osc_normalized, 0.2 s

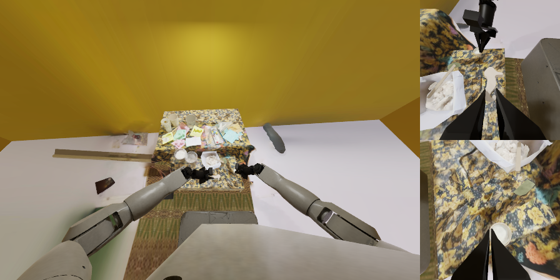R 454 -153 30, 16 59 -79, 97 -26 0, 3. L 395 44 120, 6 -78 -63, -100 -8 0, 19. Base. Camera 161 59 969, 54 0 -84, 0 -100 0

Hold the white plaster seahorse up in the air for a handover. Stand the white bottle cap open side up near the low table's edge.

[-0.003, 0.006, -0.011, 0.000, 0.000, 0.000, 1.00, 0.016, -0.012, 0.008, 0.001, -0.001, -0.010, 0.71, 0.000, 0.000, 0.000]
